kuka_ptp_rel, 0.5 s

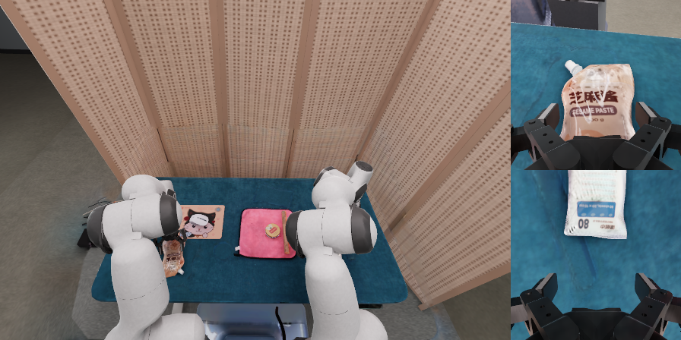R joints 34 35 -54 -113 37 129 108, 578 -419 122, 0 1 -100, 23 97 1, 85. L joints 11 31 7 -117 1 102 140, 368 381 43, -70 -16 -70, -22 98 0, 85. Camera -78 1 1098, 68 1 -73, 4 -100 2

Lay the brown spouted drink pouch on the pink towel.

L: PTP_REL {A1 0.12, A2 2.81, A3 -0.12, A4 0.37, A5 -0.25, A6 2.41, A7 0.08}
L: GRIP(85.0)
